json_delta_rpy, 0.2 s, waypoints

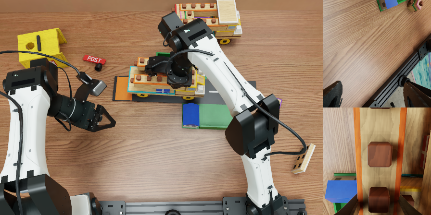R 377 -14 144, -2 12 -99, 100 -9 -3, 31. L 237 187 208, -4 -65 -76, -40 -68 61, 65. Camera 18 44 908, 34 -2 -94, -3 -100 1

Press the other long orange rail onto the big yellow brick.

{"right": {"position": {"x": 2.5, "y": -2.3, "z": 8.0}, "rotation": {"roll": 0.4, "pitch": -1.5, "yaw": 0.3}, "grip": 0.19}}
